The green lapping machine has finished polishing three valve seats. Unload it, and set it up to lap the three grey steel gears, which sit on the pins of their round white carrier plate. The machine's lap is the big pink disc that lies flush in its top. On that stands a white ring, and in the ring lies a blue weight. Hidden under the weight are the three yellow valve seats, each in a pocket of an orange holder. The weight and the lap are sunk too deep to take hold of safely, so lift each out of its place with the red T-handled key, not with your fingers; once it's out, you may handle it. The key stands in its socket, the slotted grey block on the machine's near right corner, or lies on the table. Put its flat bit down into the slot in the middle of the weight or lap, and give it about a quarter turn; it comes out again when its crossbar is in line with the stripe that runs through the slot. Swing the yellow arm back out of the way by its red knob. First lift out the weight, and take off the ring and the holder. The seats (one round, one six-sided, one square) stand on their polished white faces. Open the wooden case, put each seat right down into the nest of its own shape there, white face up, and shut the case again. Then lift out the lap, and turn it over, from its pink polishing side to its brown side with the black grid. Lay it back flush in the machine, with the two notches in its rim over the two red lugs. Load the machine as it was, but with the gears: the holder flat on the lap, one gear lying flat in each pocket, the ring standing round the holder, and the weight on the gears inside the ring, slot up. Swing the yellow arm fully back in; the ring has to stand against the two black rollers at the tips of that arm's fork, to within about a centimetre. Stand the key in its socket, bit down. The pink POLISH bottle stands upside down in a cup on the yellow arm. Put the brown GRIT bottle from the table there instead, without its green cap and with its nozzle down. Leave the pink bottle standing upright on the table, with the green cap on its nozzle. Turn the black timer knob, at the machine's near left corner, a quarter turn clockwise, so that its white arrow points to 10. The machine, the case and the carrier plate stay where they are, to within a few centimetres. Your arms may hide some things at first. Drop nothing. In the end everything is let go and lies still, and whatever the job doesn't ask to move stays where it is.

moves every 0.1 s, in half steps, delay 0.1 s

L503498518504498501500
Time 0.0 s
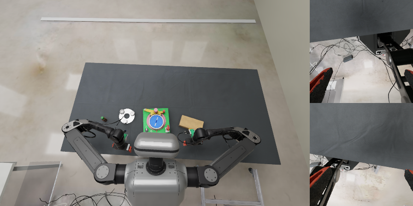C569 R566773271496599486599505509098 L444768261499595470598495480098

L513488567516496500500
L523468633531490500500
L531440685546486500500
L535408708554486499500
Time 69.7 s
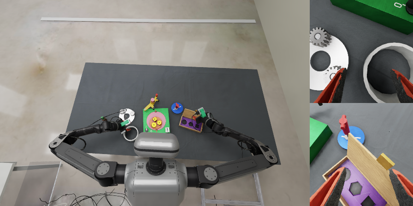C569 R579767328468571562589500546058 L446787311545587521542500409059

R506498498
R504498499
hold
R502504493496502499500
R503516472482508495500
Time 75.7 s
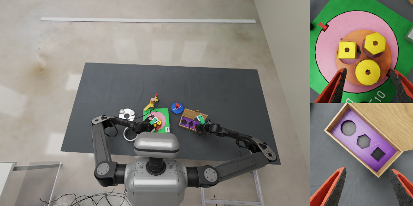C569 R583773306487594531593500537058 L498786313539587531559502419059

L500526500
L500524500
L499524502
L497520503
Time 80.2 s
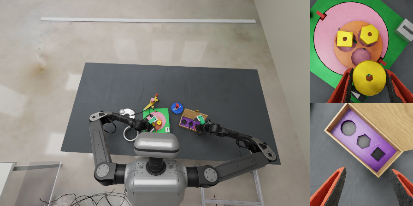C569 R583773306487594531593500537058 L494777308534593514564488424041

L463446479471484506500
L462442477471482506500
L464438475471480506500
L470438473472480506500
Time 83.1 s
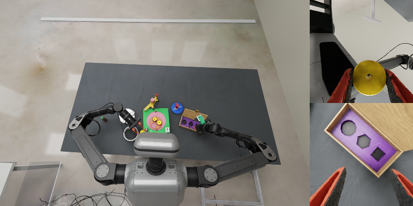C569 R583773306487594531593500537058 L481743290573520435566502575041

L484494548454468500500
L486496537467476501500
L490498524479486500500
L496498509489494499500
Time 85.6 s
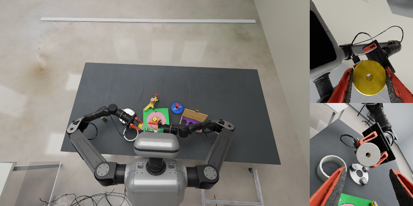C569 R488742299404522515499441581058 L478742299586502449549527583041

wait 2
R490502501
R482500501
R477498498
R479498498
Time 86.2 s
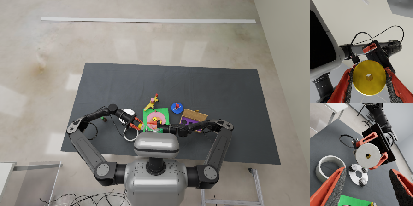C569 R486742299404522515499440580058 L478742299586502449549527583041

R479498500
R480498502
R482498501
R484498500
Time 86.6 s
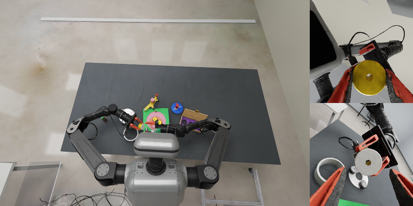C569 R483742299404522515499440580058 L478742299586502449549527583041

R486498502
R488498501
R488498501
R488500501
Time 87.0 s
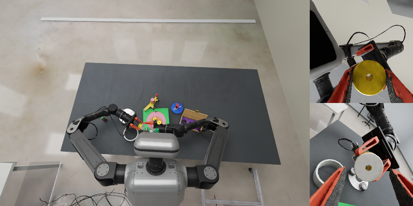C569 R481742299403522514499441580058 L478742299586502449549527583041

R490500501
R490502501
R492502502
R492502502
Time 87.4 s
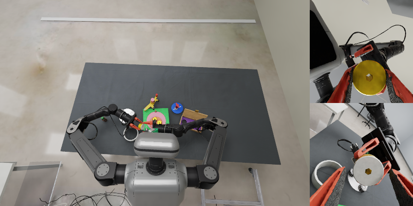C569 R479742299403522514498440580058 L478742299586502449549527583041

R492500502
R492500500
R494500500
R494502500
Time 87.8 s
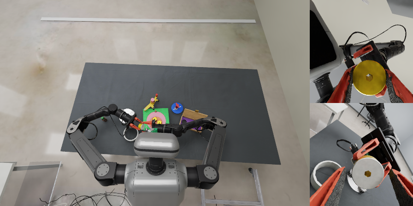C569 R478742299403522514498440580058 L478742299586502449549527583041

R494502502
R492502502
R494502500
R494502500
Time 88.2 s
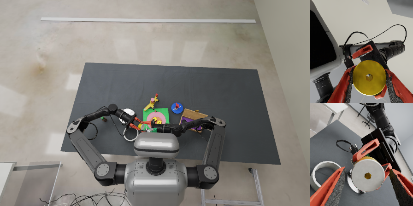C569 R477742300403522514498440580058 L478742299586502449549527583041

R494502500
R492502500
R494502502
R498502501498502501494
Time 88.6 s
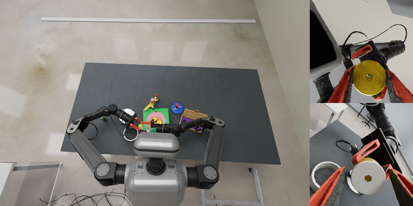C569 R476743300403522514498440580058 L478742299586502449549527583041

R500502500498502501494
R499502498498500499488
R500500500498500499488
R500498500500500500488
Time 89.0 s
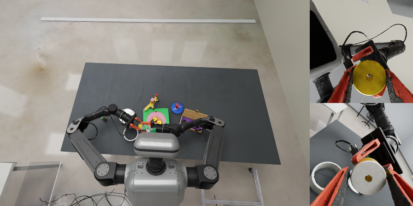C569 R476743300404522515499441581044 L478742299586502449549527583041

R500500500500500500488
R499500498500500500488
R498500499500500500494
R498500501500500500494
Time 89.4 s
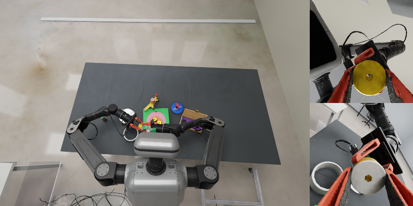C569 R476743300404522515499441581041 L478742299586502449549527583041

R500500500500500500494
R499498498500500500504
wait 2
L500500500500500500519
L500500500500500500519
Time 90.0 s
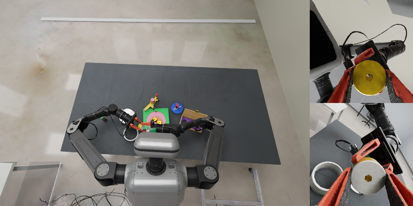C569 R476743300404522515499441581041 L478742299586501449549527583046

L500502500502500501513
hold
hold
hold
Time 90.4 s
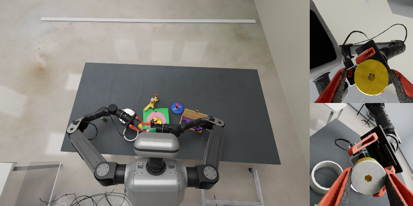C569 R476743300404523516499441581041 L478742299586502449549527583059

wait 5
L499504498502502501500
L502512493510510506500
L504526486520518511500
L506538486530528517500
L507550490535534521500
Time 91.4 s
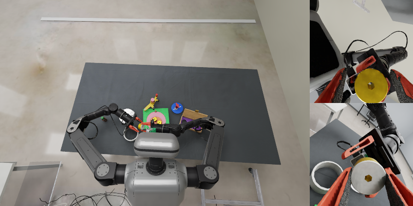C569 R476743300404523516499441581041 L477747297580516442555521581059

L506558500541536526500
L503562512546536531500
L499560527547534533500
L497554542547530533500
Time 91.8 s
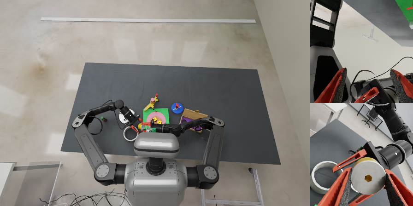C569 R476743300404523516499441581041 L476760299558550436569511571059

L498546551544524531500
L498534551539520527500
L499524542528514519500
L501512527516508512500
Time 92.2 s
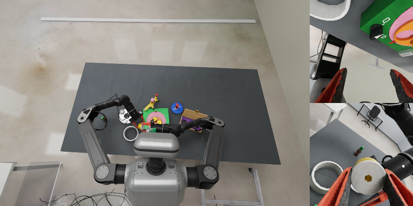C569 R476743300404523516499441581041 L475768308540573445576507565059

L503504510506504507500
hold
hold
hold
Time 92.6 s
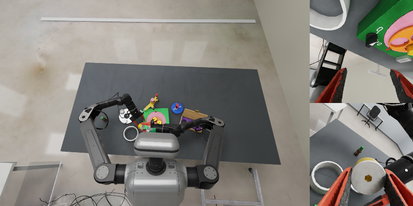C569 R476743300404523516499441581041 L475769310536578448577507564059

hold
L515510508505504503500
L548532530517506510500
L595552550530508519500
L631554553536512519500
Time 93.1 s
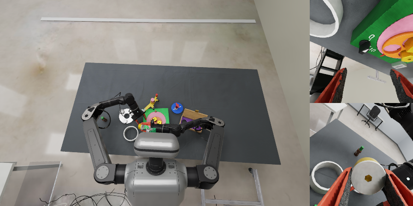C569 R476743300404523516499441581041 L482775317529586458577505564059

L640542542535514513500
L607526520523510508500
L552512502509506504500
L513504496
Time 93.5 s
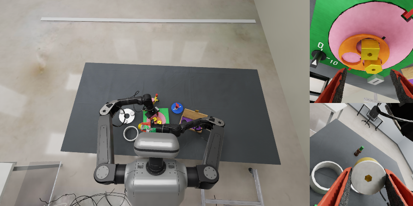C569 R476743300404523516499441581041 L503780323521594472581499559059

L496504501
L496504501
L496504501
L498502499
hold
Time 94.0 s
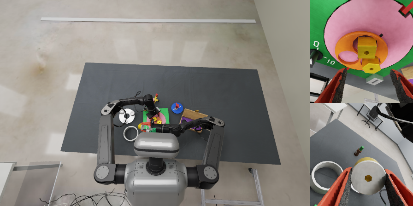C569 R476743300404523516499441581041 L502781323521594472581500559059

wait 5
R518498499
R558488492
R594478486500498500500
R592480495
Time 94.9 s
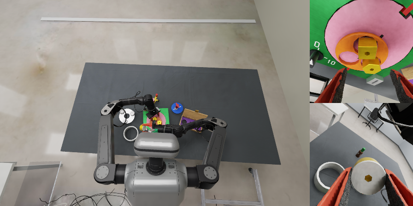C569 R483741296403521512497443582041 L502781323521594472581500559059

R557490509503506497500
R522498511504504499500
R505498503
hold
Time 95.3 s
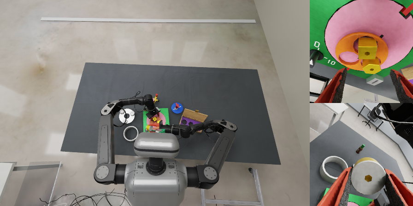C569 R490740297404522514499442582041 L502781323521594472581500559059

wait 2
R506508513497506497500
R524538541482520486500
R555576578462540475500
R594612607447558465500
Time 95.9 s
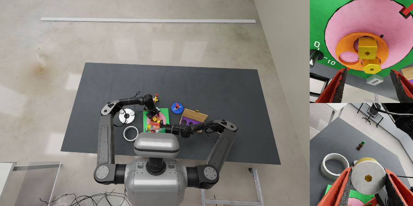C569 R493744301406528519502449586041 L502781323521594472581500559059

R636636616437572460500
R672648603432582457500
R701644579431588455500
R712632547432590457500
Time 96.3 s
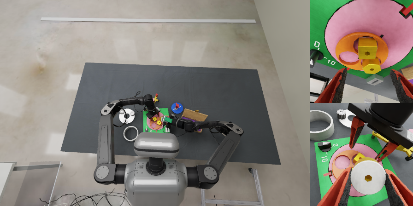C569 R524773322440569540545488589041 L502781323521594472581500559059

R706608517439584461500
R683582494451572466500
R645556482463556473500
R593532482477536484500
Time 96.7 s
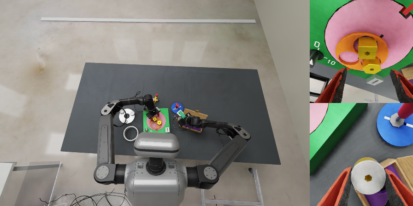C569 R558790323478592531582500558041 L502781323521594472581500559059

R541514491490516493500
R513506496496506499500
R506502498
R506502498
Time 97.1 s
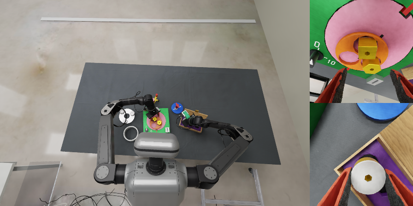C569 R563792322482594528585500552041 L502781323521594472581500559059

R504502499
R503502497
R504502499
hold
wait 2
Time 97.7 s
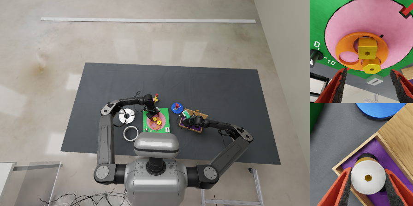C569 R563792321483594528586501552041 L502781323521594472581500559059

hold
R499514502501500498500
R500540506505500496500
R497550505
R490536494
R488514495
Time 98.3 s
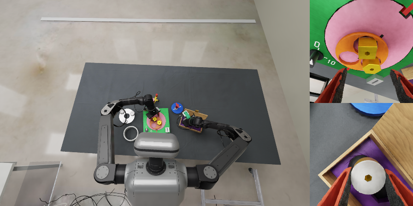C569 R565799322485594529586498550041 L502781323521594472581500559059

R492502500
R492500502
R492500502
R492498502
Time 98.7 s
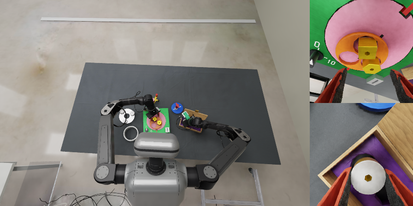C569 R564799322485594529586498551041 L502781323521594472581500559059

R494500502
hold
hold
hold
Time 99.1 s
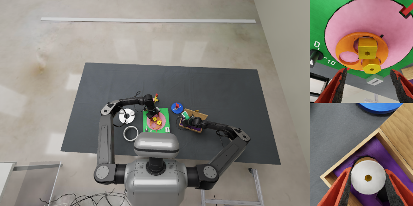C569 R564799322484594530586498551041 L502781323521594472581500559059

hold
R500502500
R500504500
R501506498
R501506498
R501506496499500498500
R501506498
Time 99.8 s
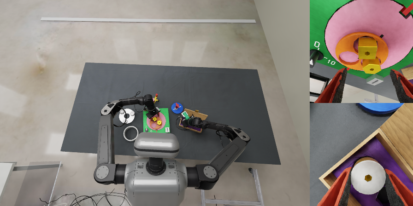C569 R564799322484594530586498551041 L502781323521594472581500559059

R499506498
R501506498
R501506498
R501506498
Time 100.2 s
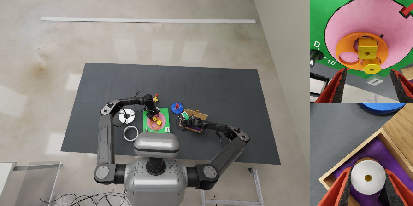C569 R563800322484594530586498551041 L502781323521594472581500559059

R502506499
R500506500
R500506500
R499504498
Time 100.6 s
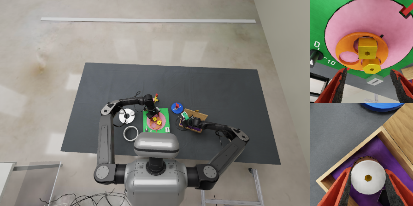C569 R563801322485594530586498551041 L502781323521594472581500559059

R501504498
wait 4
R502504499
R502508501
R502510499
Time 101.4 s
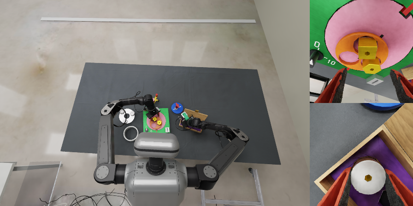C569 R564802322485594530586497551041 L502781323521594472581500559059

R500510500
R502510499498500501514
R502508499498500501508
R501510498
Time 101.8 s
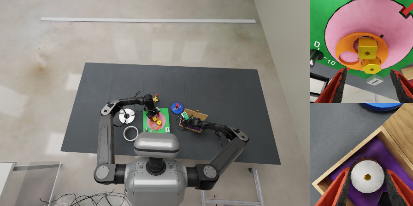C569 R564802323485594531586497551051 L502781323521594472581500559059

R498510494
R500510494
R500508492
R500508494
R500496494
R502484493
R500472494
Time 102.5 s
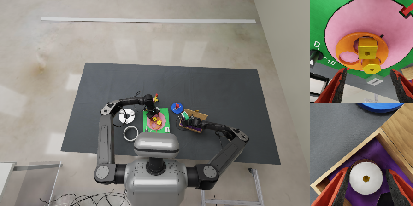C569 R564802322485594530586498551049 L502781323521594472581500559059

R504462499
R504456507504500499511
R505454509504500499511
R505454509504502501507
